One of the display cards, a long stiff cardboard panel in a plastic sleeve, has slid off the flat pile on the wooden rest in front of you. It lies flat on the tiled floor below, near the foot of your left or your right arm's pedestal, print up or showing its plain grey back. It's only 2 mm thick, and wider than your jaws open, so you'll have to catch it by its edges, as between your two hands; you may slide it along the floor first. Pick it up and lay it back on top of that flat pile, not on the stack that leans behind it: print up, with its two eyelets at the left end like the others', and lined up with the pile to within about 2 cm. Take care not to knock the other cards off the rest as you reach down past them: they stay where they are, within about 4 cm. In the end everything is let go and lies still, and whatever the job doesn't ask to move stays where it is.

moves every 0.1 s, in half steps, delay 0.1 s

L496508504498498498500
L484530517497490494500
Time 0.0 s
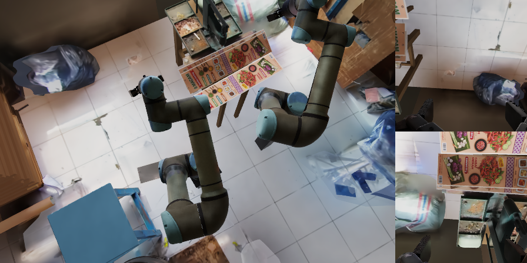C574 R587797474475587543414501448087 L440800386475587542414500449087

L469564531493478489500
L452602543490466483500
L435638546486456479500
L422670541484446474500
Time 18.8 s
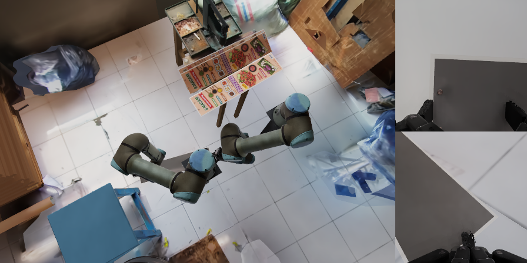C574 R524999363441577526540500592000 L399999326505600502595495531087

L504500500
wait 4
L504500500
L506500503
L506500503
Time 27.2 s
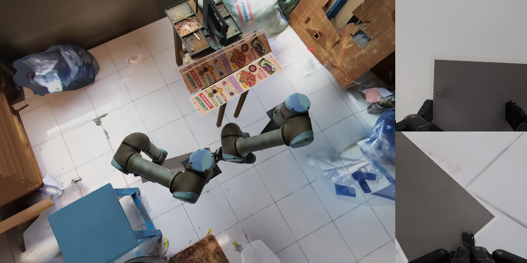C574 R526999363441577526540500591000 L401999326505600503595495532088

L506502501
L506502499
L506502499
L506502499
L508502499
L508502499
L506502499
L506502499
L506502499
L508502499
L504500498496500498500
L502500498492500497500
L502498498488500497500
L502496500488500497500
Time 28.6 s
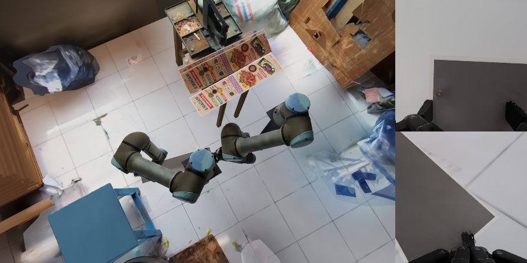C574 R526999363441577526540500591000 L401999326506600499595495532088

L502496500488500497500
L504496498488500495500
L504496498486500495500
L502496500486500495500
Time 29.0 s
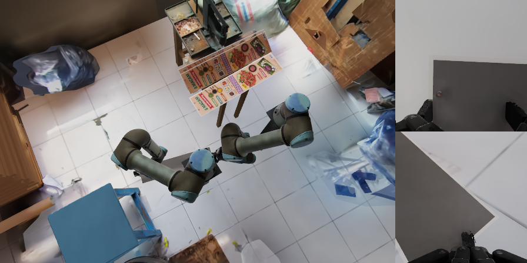C574 R526999363441577526540500591000 L401999326508599491595496532088

L502496500486500495500
L502498500487500493500
L504496500485500492500
L502496500483500492500
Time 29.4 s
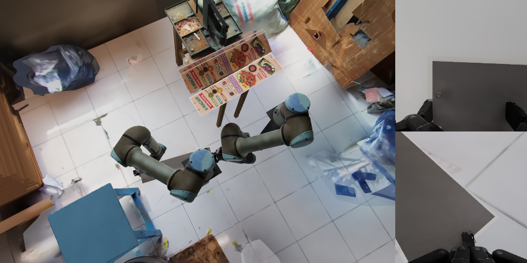C574 R526999363441577526540500591000 L402999325511598482594495533088

L502494500480500494500
L502496500481500492500
L504496500486502495500
L504496500492504495500
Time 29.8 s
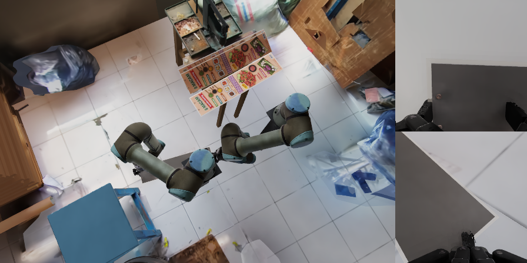C574 R526999363441577526540500591000 L402999325515595472594495533088

L504496498496508500500
L504496496498512500500
L504494496506512499500
L504492496513510495500
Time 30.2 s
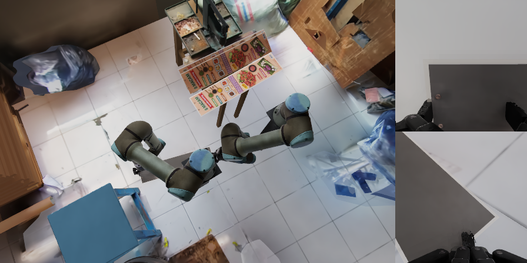C574 R526999363441577526540500591000 L402999325513594469596496528088

L506490499519508492500
L504488500519508492500
L504488500519508492500
L504490498517506492500
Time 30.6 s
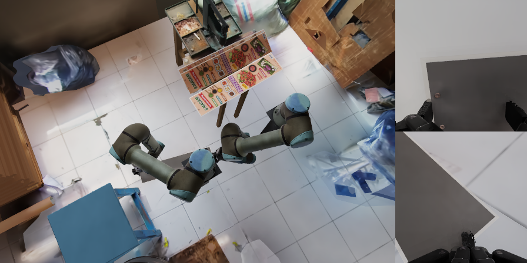C574 R526999363441577526540500591000 L402999324516597479597489521088

L504490500515504491500
L504490500513500491500
L504486502511500489500
L504486500513500489500
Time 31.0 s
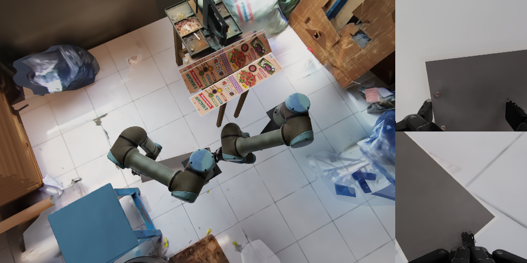C574 R526999363441577526540500591000 L402999324520597488597482519088

L504484500513502487500
L504484500515500487500
L504484500515502485500
L504484502515502487500
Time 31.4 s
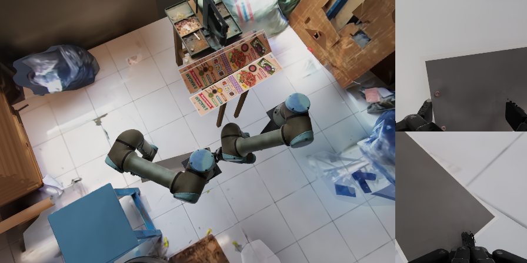C574 R526999363441577526540500591000 L402999324528596496595473516088

L504484500513502487500
L504484502513500487500
L504482500510500485500
L504480502505500486500
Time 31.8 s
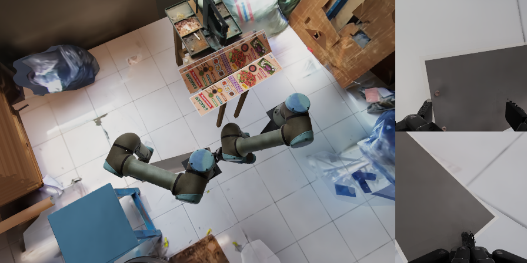C574 R526999363441577526540500591000 L402999324534594503593466513088

L506480501501500486500
L504480500501500486500
L504480500502500484500
L504480502502500484500
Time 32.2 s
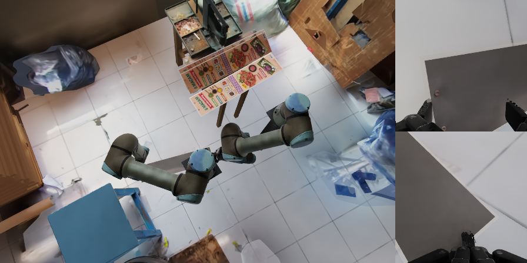C574 R526999363441577526540500591000 L403999324543590504589457513088

L504480502502500484500
L504478500502500484500
L504476500502500484500
L504476500502500484500
